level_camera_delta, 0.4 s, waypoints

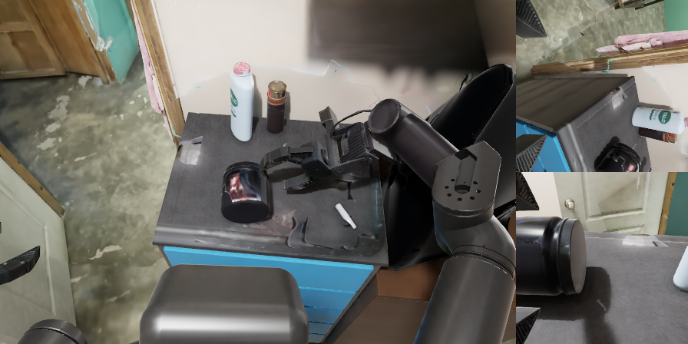R 25 770 514, -81 58 1, 58 81 3, 102. L -460 672 311, 39 57 72, 88 -1 -47, 103. Camera 867, 0 82 57, 100 0 0

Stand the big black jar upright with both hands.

R503498493496501503501
